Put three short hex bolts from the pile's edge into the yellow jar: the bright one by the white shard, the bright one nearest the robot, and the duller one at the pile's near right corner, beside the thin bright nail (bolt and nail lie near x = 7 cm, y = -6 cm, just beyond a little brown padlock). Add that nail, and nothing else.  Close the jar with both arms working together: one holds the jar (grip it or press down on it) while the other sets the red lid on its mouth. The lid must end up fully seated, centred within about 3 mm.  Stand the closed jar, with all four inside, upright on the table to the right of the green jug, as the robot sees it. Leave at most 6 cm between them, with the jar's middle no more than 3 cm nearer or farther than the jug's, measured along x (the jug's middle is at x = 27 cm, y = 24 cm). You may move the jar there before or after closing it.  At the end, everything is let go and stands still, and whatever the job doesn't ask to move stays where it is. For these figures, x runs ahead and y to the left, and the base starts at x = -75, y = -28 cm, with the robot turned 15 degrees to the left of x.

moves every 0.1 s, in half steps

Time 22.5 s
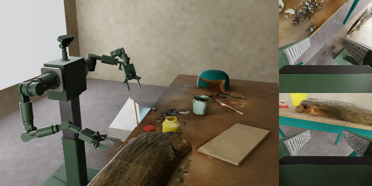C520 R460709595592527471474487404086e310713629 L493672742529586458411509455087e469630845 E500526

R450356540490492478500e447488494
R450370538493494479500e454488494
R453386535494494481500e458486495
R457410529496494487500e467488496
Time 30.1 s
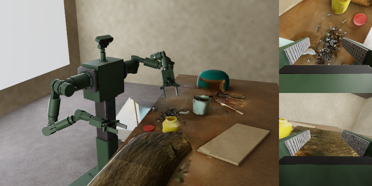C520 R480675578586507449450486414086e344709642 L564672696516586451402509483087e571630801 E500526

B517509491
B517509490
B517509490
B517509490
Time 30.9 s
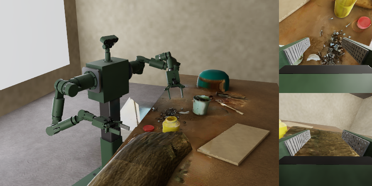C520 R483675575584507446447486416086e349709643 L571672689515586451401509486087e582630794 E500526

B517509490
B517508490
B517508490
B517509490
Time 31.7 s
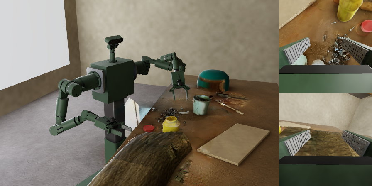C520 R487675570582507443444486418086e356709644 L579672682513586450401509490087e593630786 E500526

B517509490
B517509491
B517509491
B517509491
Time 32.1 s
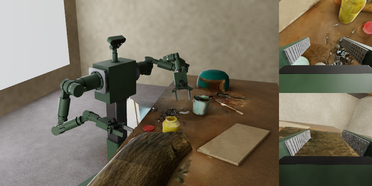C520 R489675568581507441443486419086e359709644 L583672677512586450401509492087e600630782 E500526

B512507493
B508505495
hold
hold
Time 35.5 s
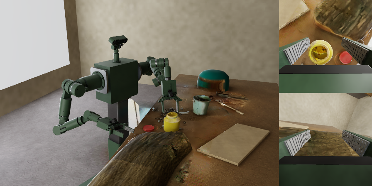C520 R490675567580507440442486420086e361709644 L553673629507590457401500484087e553638727 E500526

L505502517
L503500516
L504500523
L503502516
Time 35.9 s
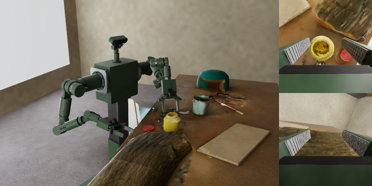C520 R490675567580507440442486420086e361709644 L554673632507590457401500483087e555641727 E500526

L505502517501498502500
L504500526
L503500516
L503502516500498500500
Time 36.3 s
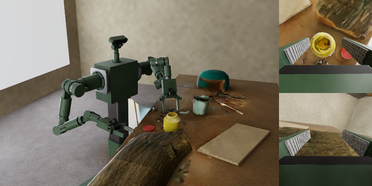C520 R490675567580507440442486420086e361709644 L555673636507590458402500483087e556644728 E500526

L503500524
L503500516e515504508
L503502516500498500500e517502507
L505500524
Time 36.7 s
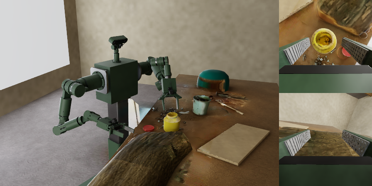C520 R490675567580507440442486420086e361709644 L556673641508590458402500481087e559647730 E500526

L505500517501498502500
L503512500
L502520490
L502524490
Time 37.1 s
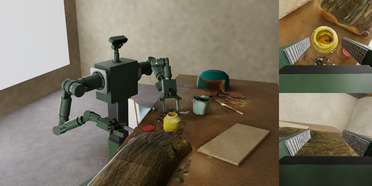C520 R490675567580507440442486420086e361709644 L556676641508591458402499481087e560649731 E500526

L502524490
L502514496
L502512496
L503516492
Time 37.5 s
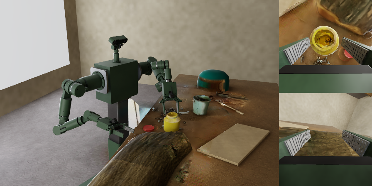C520 R490675567580507440442486420086e361709644 L556680640508591458402499481087e559650731 E500526

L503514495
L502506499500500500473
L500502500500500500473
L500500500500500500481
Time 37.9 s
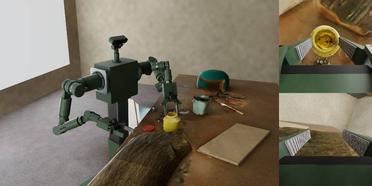C520 R490675567580507440442486420086e361709644 L557681639508591458402500481072e559651731 E500526

L500498500500500500489
L500496503502500499489
L500496500500500500489
L500488500
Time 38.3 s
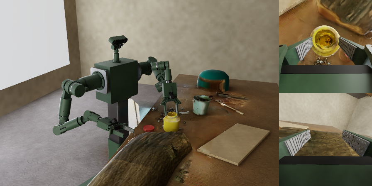C520 R490675567580507440442486420086e361709644 L557681640508591459402500481072e559651731 E500526

L500482503
L500478506
L500478506
L500478503
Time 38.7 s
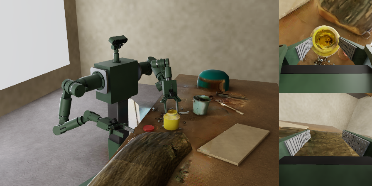C520 R490675567580507440442486420086e361709644 L557676641508591459402500481072e559648730 E500526

L498478504
L498478504
L500478503
L500488503
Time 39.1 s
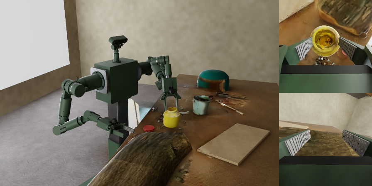C520 R490675567580507440442486420086e361709644 L556672641508591459402500481072e559645730 E500526

hold
hold
hold
L523500514500494500490e511504506
L582502551501482502490e542522527
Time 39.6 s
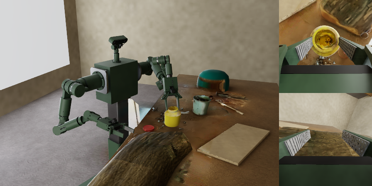C520 R489675567580507440442486420086e361709644 L558672643509591459402500479072e560646730 E500526

L642506598500470503490e572542551
L673510638500462503490e588554572
L670512657500460500490e584550583
L638506645500464497490e567540577
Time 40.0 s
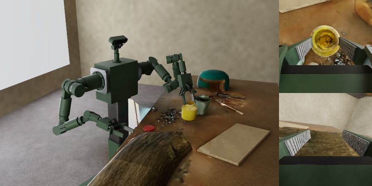C520 R489675567580507440442486420086e361709645 L596674675520591463413499451072e578656746 E500526

L585504596500476497490e539522551
L530500535500492497490e514508519
L505500506
hold
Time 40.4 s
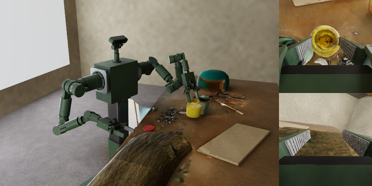C520 R490675567580507441442486420086e361709644 L603674684523591465417500445072e583659752 E500526

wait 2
L500512500
L500524500
L498516501
L498516501
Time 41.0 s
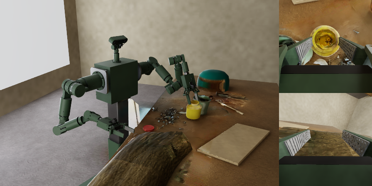C520 R490675567580507441442486420086e361709644 L603678684523591465417500445072e582662753 E500526

L500522500
L500516500
L500508500
L500508500
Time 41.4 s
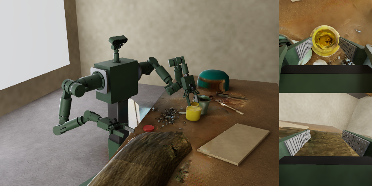C520 R490675567580507441442486420086e361709644 L603681684523591465417500445072e582664754 E500526

L501506502
hold
L500500500500500500514
L500498500500500500514
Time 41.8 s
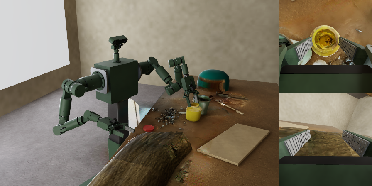C520 R490675567580507441442486420086e361709644 L603682684523591465417500445076e582665754 E500526

L500498500500500500512
L500500500500500500506
hold
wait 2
L498488501
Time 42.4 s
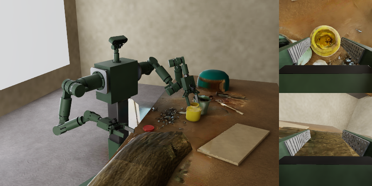C520 R490675567580507441442486420086e361709644 L603681684523591465417500445083e582665754 E500526

L498478501
L500476500
L498476501
L498476501
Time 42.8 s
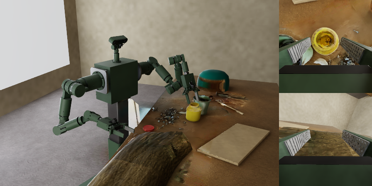C520 R490675567580507441442486420086e361709644 L603676684523591465416500445083e582661752 E500526

L500478500
L498478504500500500460e491488487
L495478510500500500460e491492487
L494480508498500501460
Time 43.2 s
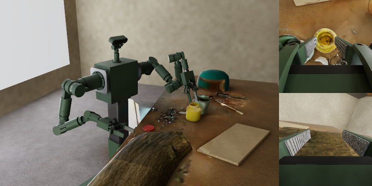C520 R490675567580507441442486420086e361709644 L602672686523591465416500445044e581659750 E500526

L497480508498500501473
L495478510500500500493
L495478510
L497480508
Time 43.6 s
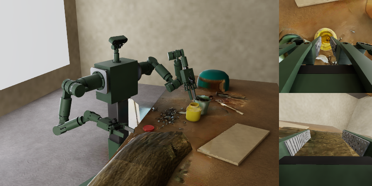C520 R490675567580507441442486420086e361709644 L601668688523591465416500445027e582656749 E500526

L495480510
L497486505
L500496500
hold
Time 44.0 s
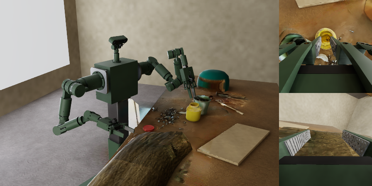C520 R490675567580507441442486420086e361709644 L601666689523591465416500445027e582655749 E500526

hold
L498500501e501500502
L497506505500496503500e505502506
L495516512501490507500e510506515
L492526521502488511500e516508521
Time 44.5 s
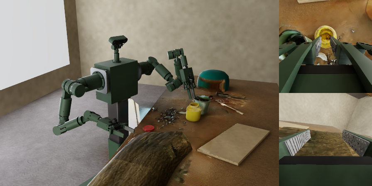C520 R490675567580507440442486420086e361709644 L600668691521592466419497441027e583656751 E500526

L488532529503486513500e519512528
L486536536506482513500e522512531
L483542541508480515500e523514536
L481546548508478515500e526516541
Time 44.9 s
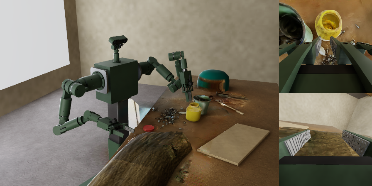C520 R490675567580507440442486420086e361709644 L596677699515595473430491430027e588658758 E500526

L479548555510476515500e525514544
L475548559513476515500e523512544
L473546563515476514500e521512545
L474546568515476514500e520512544
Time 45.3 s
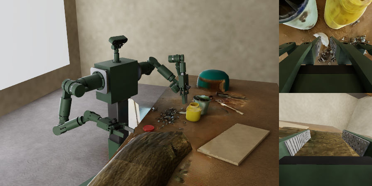C520 R490675567580507440442486420086e361709644 L590688712508599485446491416027e593661768 E500526

L476542566516478512500e517510544
L476536561516480510500e514506538
L478528557512482508500e512506535
L481522548511486506500e509506529
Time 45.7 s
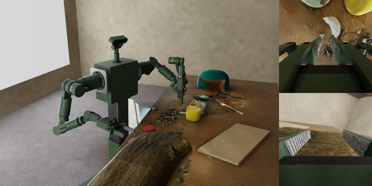C520 R490675567580507440442485420086e361709644 L585695724502600495458496409027e596663775 E500526

L488516537510490505500e507502520
L494510521505494503500e505500512
L498504507e501500504
hold
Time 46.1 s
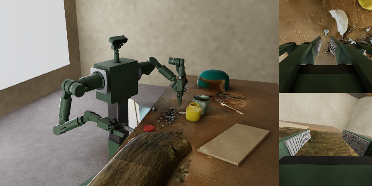C520 R490675567580507440442485420086e361709644 L584697729500600500463500407027e597664778 E500526

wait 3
L506504498502502499500
L510510494
L512512492500504500500
L513512494e508496515
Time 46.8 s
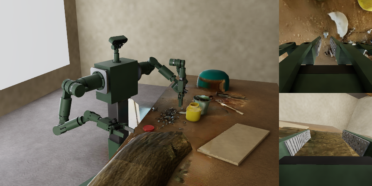C520 R490675567580507440442485420086e361709644 L586699728500600500461500408027e597664779 E500526

L514512495e508496515
L514510495500504500500
L506514498
L500516500
